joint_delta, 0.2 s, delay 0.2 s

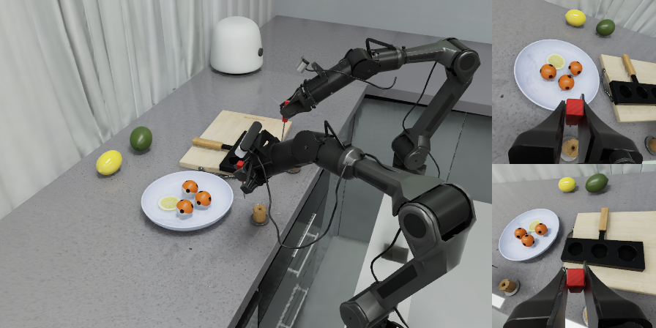R joints 32 66 -57 -10 30 30, 306 -116 178, 73 35 -59, 27 -94 -22, 13. L joints -31 66 -54 24 30 -50, 316 147 156, 76 -22 -61, -9 -97 25, 13. Camera -17 925 747, 32 -77 -56, -92 -38 0

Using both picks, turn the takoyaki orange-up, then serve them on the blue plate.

R538450582384473538487 L450464539522464578487
